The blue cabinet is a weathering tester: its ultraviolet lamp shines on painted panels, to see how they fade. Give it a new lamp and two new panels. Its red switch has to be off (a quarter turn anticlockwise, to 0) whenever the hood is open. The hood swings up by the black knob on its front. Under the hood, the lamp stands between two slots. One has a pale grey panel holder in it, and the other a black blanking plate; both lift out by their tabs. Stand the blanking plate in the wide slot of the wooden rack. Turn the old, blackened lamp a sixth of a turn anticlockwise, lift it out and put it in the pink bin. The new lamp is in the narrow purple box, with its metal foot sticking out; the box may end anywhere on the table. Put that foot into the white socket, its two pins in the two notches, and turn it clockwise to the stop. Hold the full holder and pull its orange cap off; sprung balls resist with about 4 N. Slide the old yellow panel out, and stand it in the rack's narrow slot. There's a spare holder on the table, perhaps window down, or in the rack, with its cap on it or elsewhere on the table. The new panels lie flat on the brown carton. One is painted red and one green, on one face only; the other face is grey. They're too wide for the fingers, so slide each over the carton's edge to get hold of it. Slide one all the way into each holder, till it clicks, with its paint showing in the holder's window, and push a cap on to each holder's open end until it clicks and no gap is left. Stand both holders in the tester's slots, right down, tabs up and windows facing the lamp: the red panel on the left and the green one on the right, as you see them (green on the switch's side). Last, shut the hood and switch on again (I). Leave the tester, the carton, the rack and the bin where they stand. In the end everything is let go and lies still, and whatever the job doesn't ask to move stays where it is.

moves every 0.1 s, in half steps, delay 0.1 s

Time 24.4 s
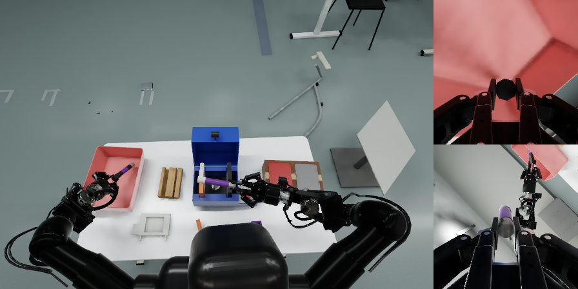C561 R514715326404509526513430571021e608662282 L381767352507574567437451560027e391669270

Re511512493 L502518500498500502518
R502498502 L502508498498500500518
L502502500500500500515
hold
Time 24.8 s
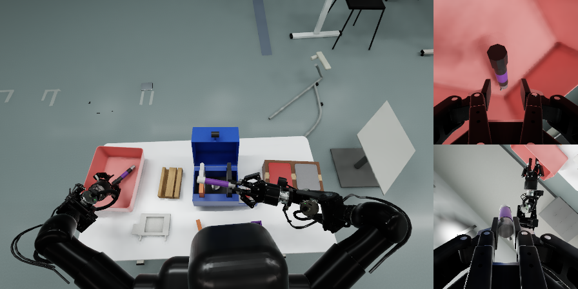C561 R514715326404509526513432572021e609663281 L381771352507574566437452561042e392672272

L502504498
L502504498
L502502498
hold
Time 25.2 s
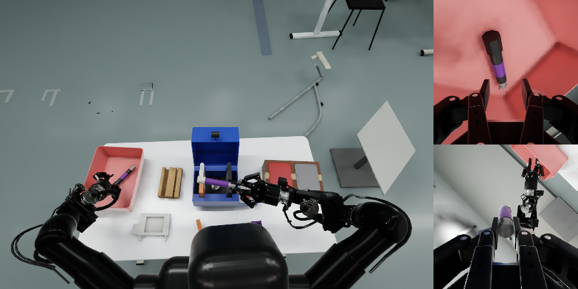C561 R514715326404509526513432572021e609663281 L381771352507574567437451561044e392671272

hold
L501486486
L500472474
L495462469
L495460469
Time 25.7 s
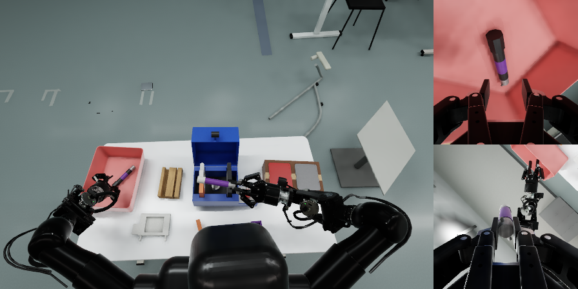C561 R514715326404509526513432572021e609663281 L382767349507575566437452561044e391669269

L496474482
L499492494e492500483
hold
L498504496
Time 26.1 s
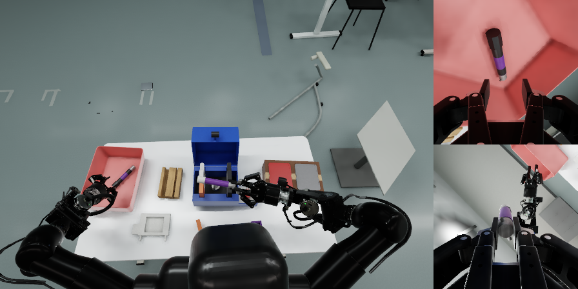C561 R514715326404509526513432572021e609663281 L382763347507574567437451561044e389665263

L498502496
hold
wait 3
L514490501502506496500
L530480503503512494500
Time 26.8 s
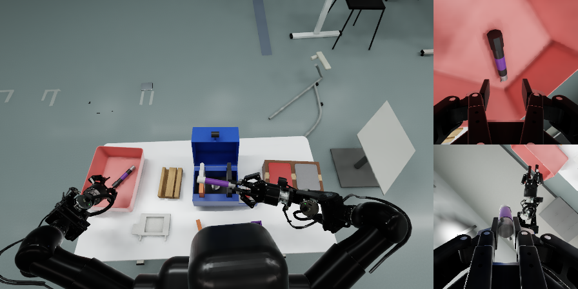C561 R514715326404509526513432572021e609663281 L382763346508574566437452561044e388665262

L554464505507522493500
L573450509511530489500
L586444508511534487500
L592444507513534487500
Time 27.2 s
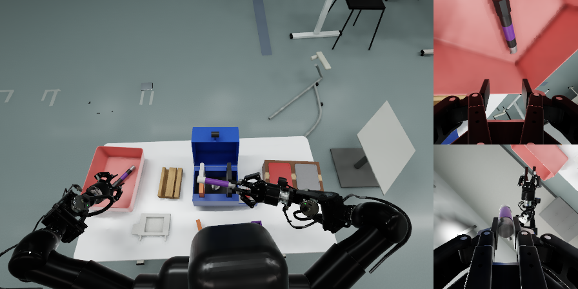C561 R514715326404509526513432572021e609663281 L395756346524570567446452570044e388664259

L594446503513534487496
L595448497511534489500
L595446495513534489495
L595444493515534489500e495504487
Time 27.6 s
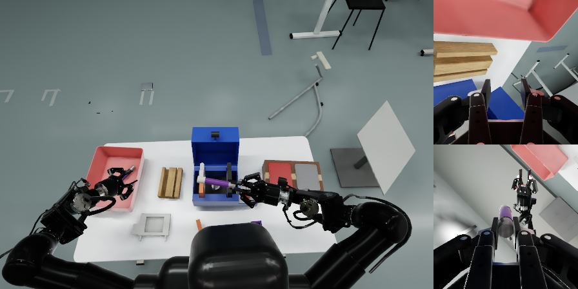C561 R514715326404509526513432572021e609663281 L415745346547561563461450577041e387662256

L592448487513534489500e495504487
L590450480511534489500
L588450478513532493500
L591442476515532493500
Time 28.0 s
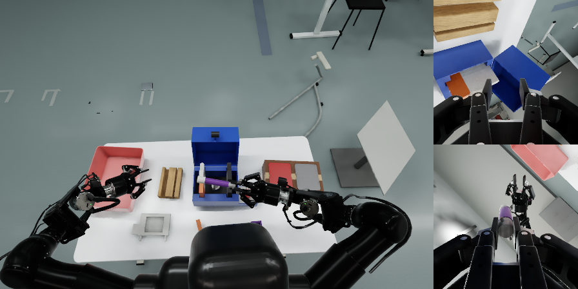C561 R514715326404509526513432572021e609663281 L434733342566552555477445580039e386662255

L589440472515534491500
L585440470515534493500
L584442466515532495500
L584438460515534493500
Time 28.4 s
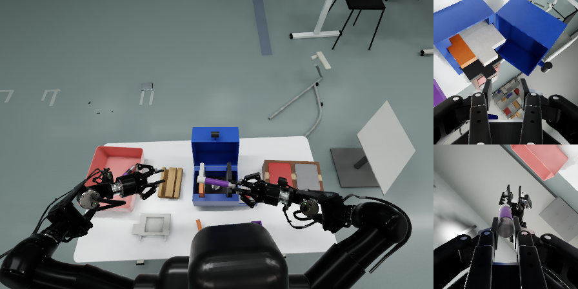C561 R514715326404509526513432572021e609663281 L452721336580543542493437577039e387661255

L582440458515536493500
L582440460515536495500
L581454468512534497500
L581466475510532497500
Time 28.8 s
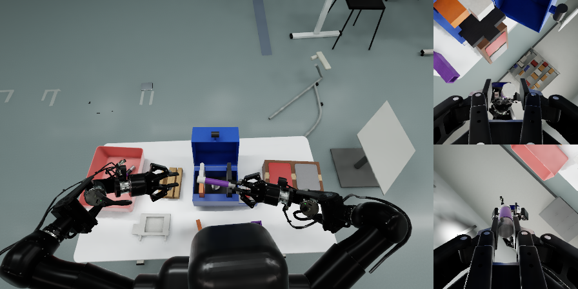C561 R514715326404509526513432572021e609663281 L468709327590536525509429570039e388659257

L563490490504518498500
L546508502
L524512502
L510506499
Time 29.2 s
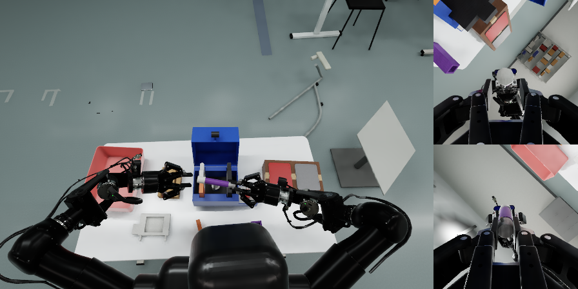C561 R514715326404509526513432572021e609663281 L479707326592535516516427566039e391658263

hold
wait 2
L514508503
L527512509
L536516505
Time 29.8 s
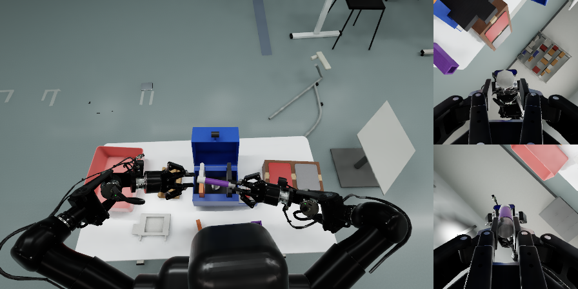C561 R514715326404509526513432572021e609663281 L482708327592535517515427566039e392658265

L538516506
L522510500
L508504497
L500502498500500500461
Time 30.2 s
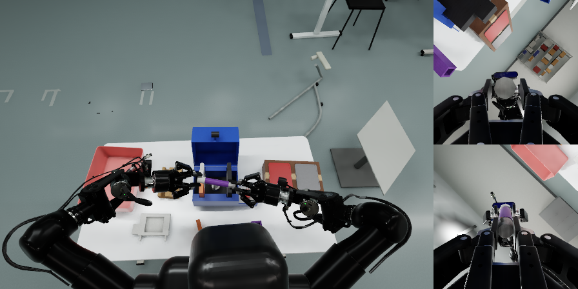C561 R514715326404509526513432572021e609663281 L487710328592535516516427567039e395658269

L500502498500500500461
L500502498500500500473
L500500498500500500473
L500500498500500500473
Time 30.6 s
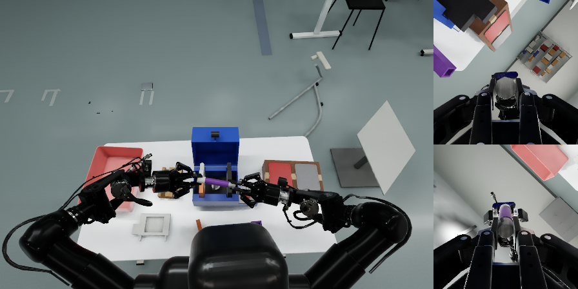C561 R514715326404509527513432572021e609663281 L487711328592535516516427566028e395658269

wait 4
R500500500500500502520
R500500500500500502520
R500500502500500500517
hold
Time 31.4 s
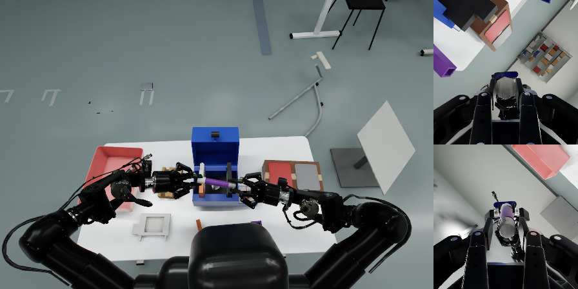C561 R514714326404508527514432572038e610664281 L487711327592535516516427566028e395658269

hold
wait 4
R516500496
R533498491
R553504493505500490500 L497506508505504507490
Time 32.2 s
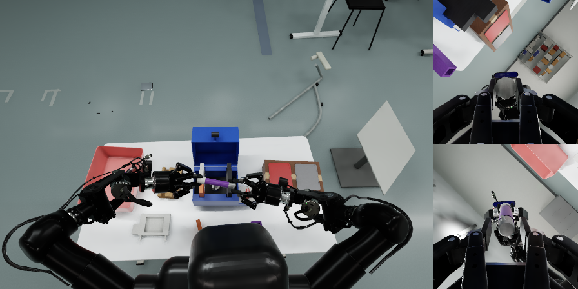C561 R515714325404508526514432572040e610663280 L487711327592535516516427566028e395658270

R563508494508500483500 L495510516511506515490
R542524520515498465500 L498518524519512528490
R518542540521496450500e497480494 L499522530527518537490
R505546553521490446500e478480518 L505524531530520543490
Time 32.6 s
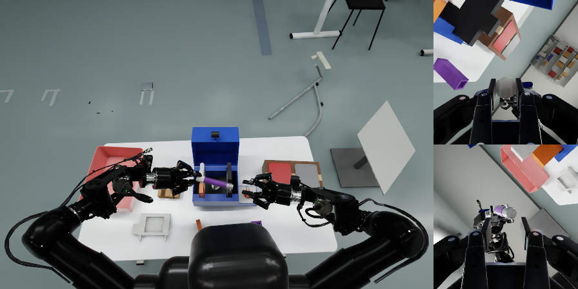C561 R525719327407526525498426567040e613660274 L485715331587547515531424557028e398656272

R501546558519486446500 L511526529532522545490
R496548562519486446500 L518524526530526545490
R494548562519484446500 L518524526530526545490
R496550560519484444505 L517524528530524545490
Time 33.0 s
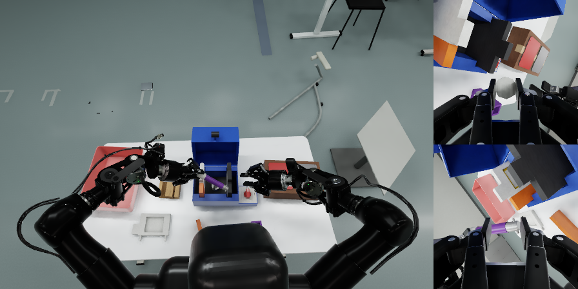C561 R527728337419554524466425557040e607655279 L486720336572568514560428536028e405652278

R496548562519484444505 L518524526530524545490
R497546558517486447500 L522524524530526545490
R497544554517486449500e424498541 L524526524528526545490e584466522
R498534540512490461500e443504531 L528528523528526547490e599464519
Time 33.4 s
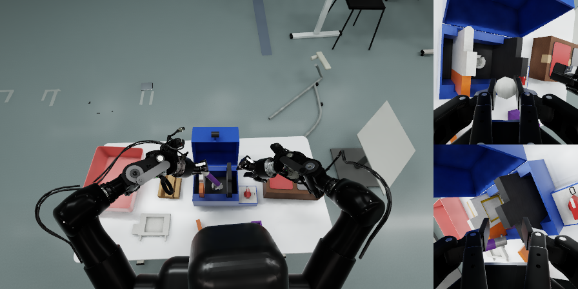C561 R527739352448581525429442540044e590651290 L488727343547586521587451506028e419647284

R493522527508492475500 L532528521530526549490
R499514512503496486500 L543534516528524549490
R498506502 L547540512528524549490
L540552506521518536490e612502505
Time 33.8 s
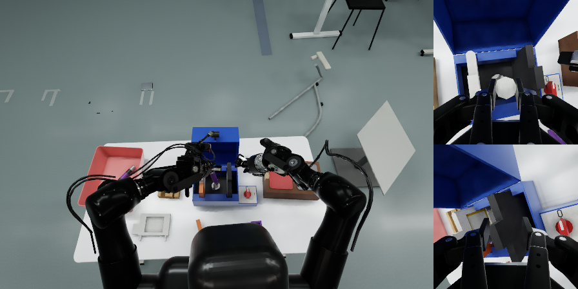C561 R527742357460588528419453534044e581651294 L494733348520592534597485483028e439643287

L526564500512512525490e590514504
L508558501507506515490
L504550498
L498530498
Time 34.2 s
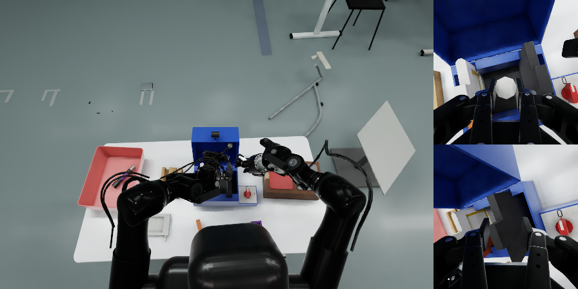C561 R527742357461588528419453534044e581651294 L498743349509591541597501476028e454645289

L498514496
hold
hold
hold
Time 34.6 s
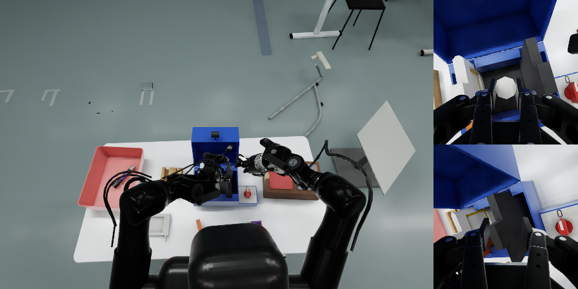C561 R527742357461588528419453534044e581651294 L498746349509591541597501476028e454647290

hold
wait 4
L498504500
L496510500504500500490
L496512498
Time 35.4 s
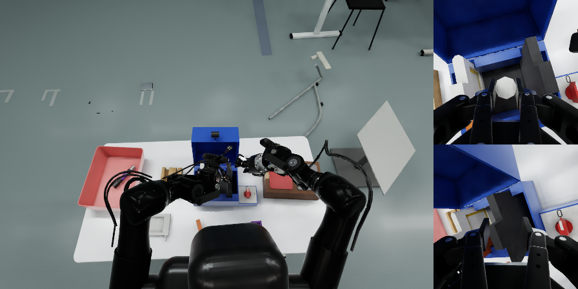C561 R527742357461588528419453534044e581651294 L498747349509590542597502476028e454647290

L498512496
L498510500
L498510500
L500510500
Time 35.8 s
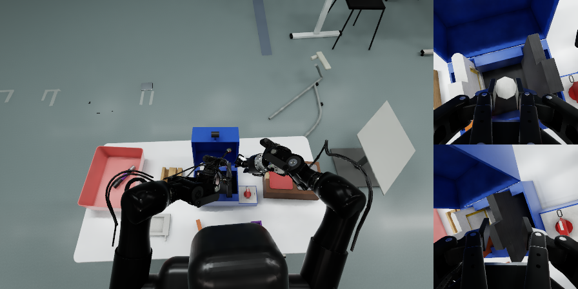C561 R527742357461588528419453534044e581651294 L497749349509590542597502476028e455648291

L500510500
L500508500
L500508502
L502508502
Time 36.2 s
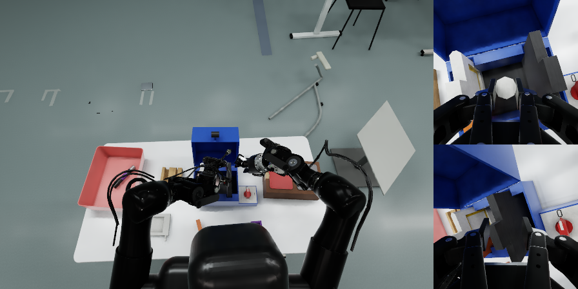C561 R527742357461588528419453534044e581651294 L497751348509590542597502476028e455649291

L500510502
L500510500
L500510500
L500508502
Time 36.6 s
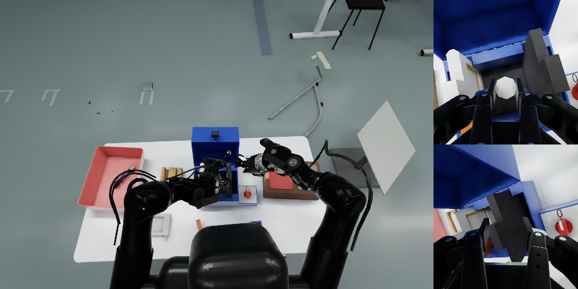C561 R527742357461588528419453534044e581651294 L497753348509590542597502476028e455651292

L500508502
L500510500
L500510500
L500510500
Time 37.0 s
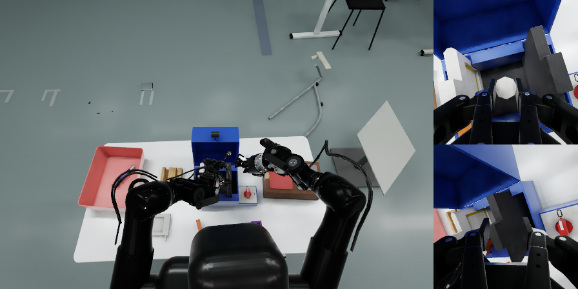C561 R527742357461588528419453534044e581651294 L497755349509590542597502476028e456652292

L500510502
L500510502
L500506500
L500502500
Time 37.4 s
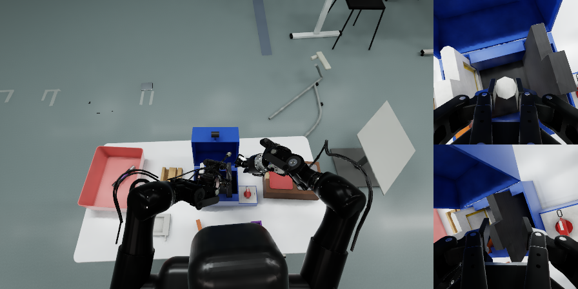C561 R527742357461588528419453534044e581651294 L497757349509590542597502476028e456653293

hold
hold
L500502500500516500490
L500502498500530500490
L498502498498532498490
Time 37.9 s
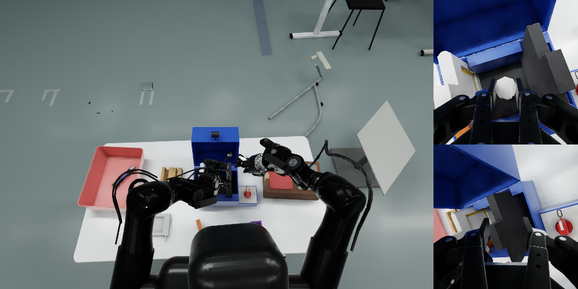C561 R527742357461588528419453534044e581651294 L498757349512590542594502467028e455653293

L498502498498534500490e453508510
L498502496498534500490e451512511
L498502498498532498490
L498502498498532498490
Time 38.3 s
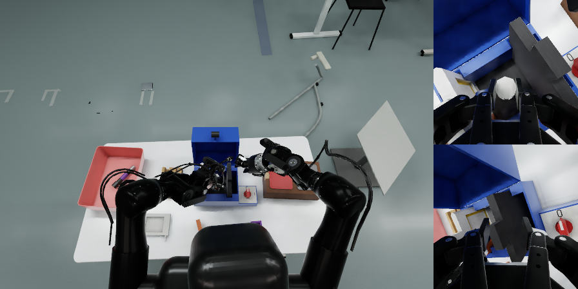C561 R527742357461588528419453534044e581651294 L498757349522590538584503446027e448654294

L498502498498532500490
L498502498498532500490
L498502498498534500490e471516507
L498502498498534500490e471520507
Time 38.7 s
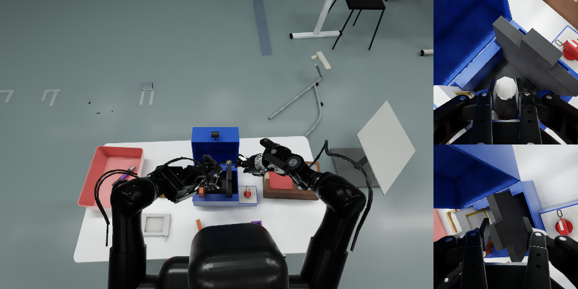C561 R527742357461588528419453534044e581651294 L499757349532590530565503424027e444655295

L498502500498532498490
L498502498498532498490
L498502498498532500490
L500502498498526500490
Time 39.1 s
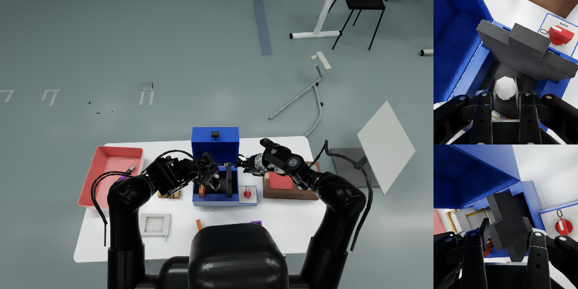C561 R527742357461588528419453534044e581651294 L499757349539590521543502410027e441658296

L500502500500518500490
L500502500500514500490
L500502500500512500490e489516505
L500502500500510500490e487518505
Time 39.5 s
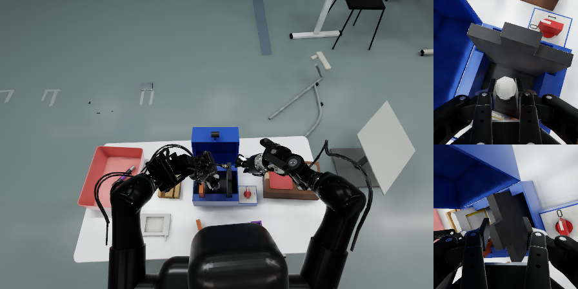C561 R527742357461588528419453534044e581651294 L499757349541590515530502405027e442660297

L500502500498506498490
L500502500498508500490
L500502498500510500490
L500500500500500500490
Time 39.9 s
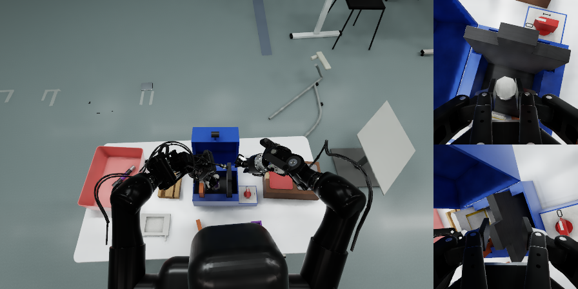C561 R527742357461588528419453534044e581651294 L499757349542590512524502403027e441663298

L500500500500500500490
L500498498
hold
hold
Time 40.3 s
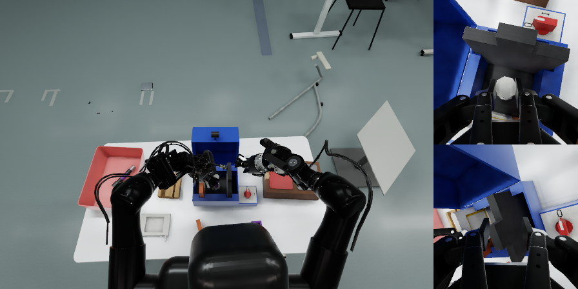C561 R527742357461588528419453534044e581651294 L499757349542590512523502403027e441663298

hold
L500498500500500500514
L500498500500500500509
L500500500500500500507
hold
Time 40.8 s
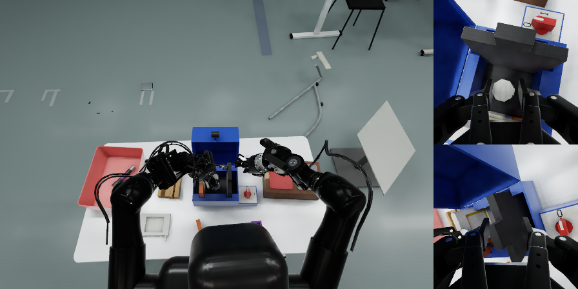C561 R527742357461588528419453534044e581651294 L499757349542590511523502403035e440662298

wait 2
L490482499
L480464498
R494500495504492496500 L473436493512500501500
R489498493509484493500 L471420487524502502500
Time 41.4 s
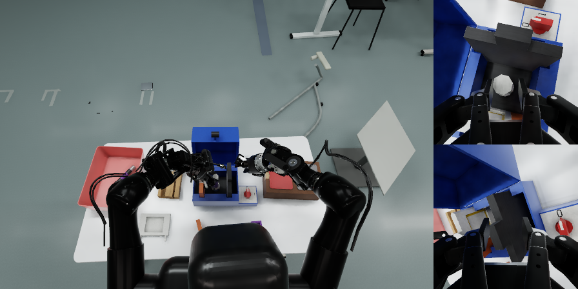C561 R527742357461588528418453533044e581651294 L496752348542590513523503403036e438658295

R475492486516470483500 L480398482538512504505
R466490481520460476500 L484384480548518505505e438420432
R458490474519462466500 L488378481546522504506e439432428
R458494472518468458500 L488378483542524502500
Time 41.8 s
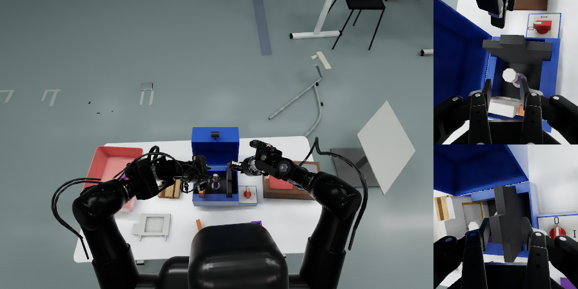C561 R522741354468590530407464510044e575648294 L492732345541585533512530406040e428642284

R463500468513482451500 L485380487540524504500
R471508469507498446500 L483386486536522505500
R479520488505500464500 L489412491528516503500
R484530504503498484500e434512496 L491436493520510502500
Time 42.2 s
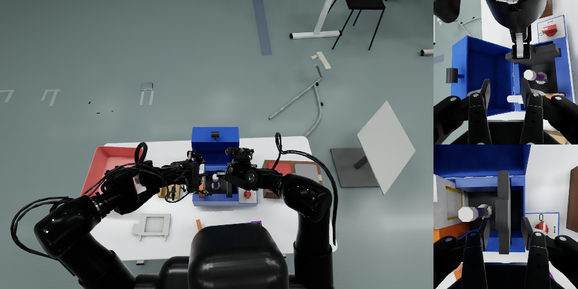C561 R515742349496594534400496500044e556644292 L489709342545576547496554416043e419633271

R499522506e464506497 L494470495510506501500
R502506502 L500488500
R500496504
R500498502
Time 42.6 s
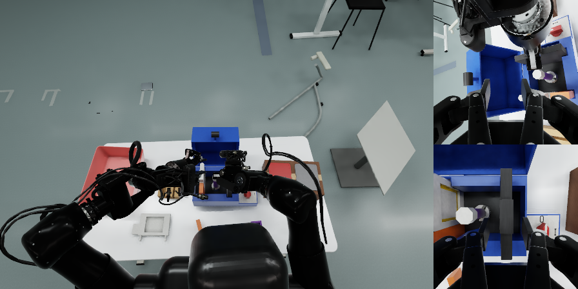C561 R514745349501594535400501500044e549646292 L488703341546573550492560420043e416632266

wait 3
Re525510512
Re548524527
R496502496
R496502496
hold
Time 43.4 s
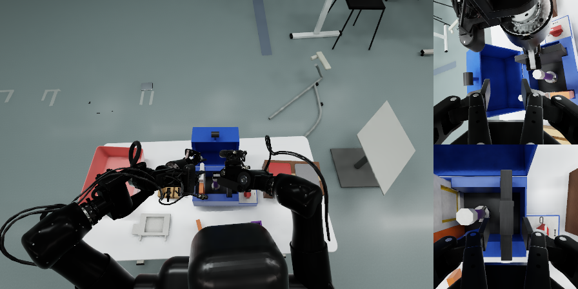C561 R514745349501594535400501499044e554649295 L488703341546573550492560420043e416632266

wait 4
R500510504
R499518508
R499526510
R501532512e468506497
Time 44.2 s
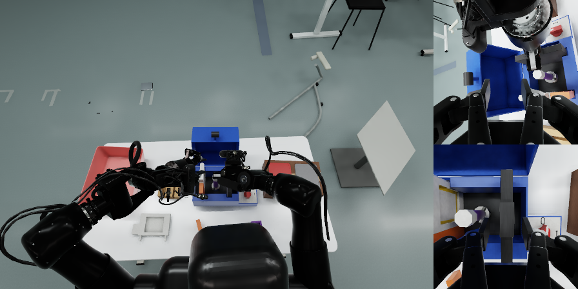C561 R514747350501594535400501499044e554650296 L488703341546573550492560420043e416632266

R501530510e464504495
R505522513
R501512508
R502506502
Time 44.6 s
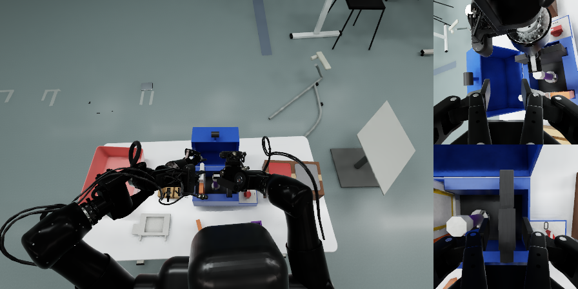C561 R514753352501594535400501500044e550652296 L488703341546573550492560420043e416632266

R500500502502500500460
R500500502502500500460
R500500500500500500470
R500498502500500500482
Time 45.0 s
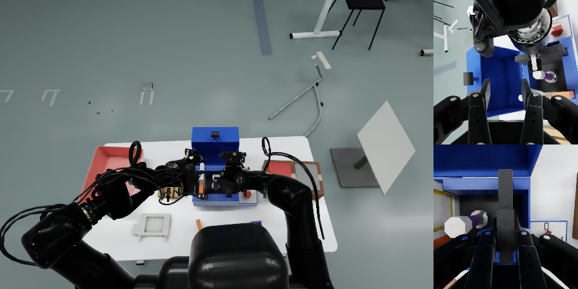C561 R514753352500594535400501500019e549653296 L488703341546573550492560420043e416632266

R500498502500500500482
R500498502500500500482
hold
hold
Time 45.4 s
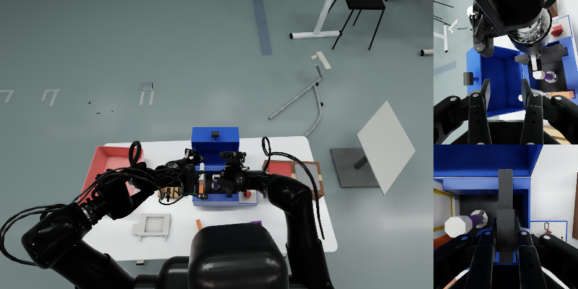C561 R514753352500594535400501500019e550652296 L488703341546573550492560420043e416632266

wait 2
R500480502
R500462502
R500434502
R498418502e495448463
R498410504e494444457
